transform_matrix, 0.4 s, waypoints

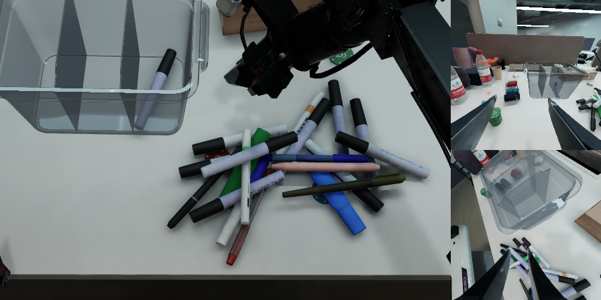R 436 -20 174, 9 67 -73, 85 -43 -29, 30. L 250 300 178, 100 -1 -1, -1 -100 0, 88. Camera 0 1 847, 44 -1 -90, 2 -100 2
right matrix: 0.514 0.853 0.088 0.436 0.601 -0.431 0.673 -0.020 0.612 -0.294 -0.734 0.174; gripper: 0.030
left matrix: 0.011 -0.011 1.000 0.250 0.000 -1.000 -0.011 0.300 1.000 0.000 -0.011 0.178; gripper: 0.088

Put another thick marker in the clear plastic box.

right matrix: 0.078 0.994 -0.076 0.417 0.792 -0.015 0.611 -0.043 0.606 -0.108 -0.788 0.148; gripper: 0.031
